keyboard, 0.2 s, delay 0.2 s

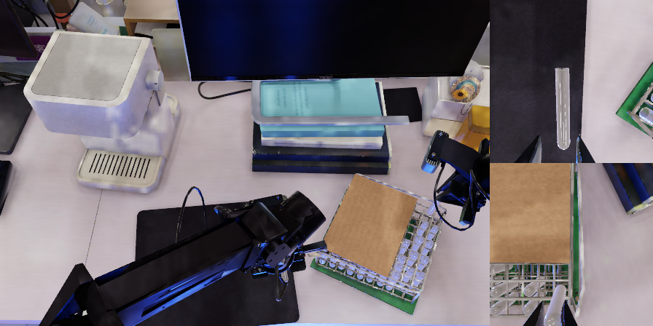R 315 729 401, -41 89 17, 44 3 90, 10. L 33 812 316, 12 96 26, 98 -15 12, 22. Camera 866, -3 84 55, 100 4 0

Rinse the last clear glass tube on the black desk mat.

R> a1 f4 x5 L> x1
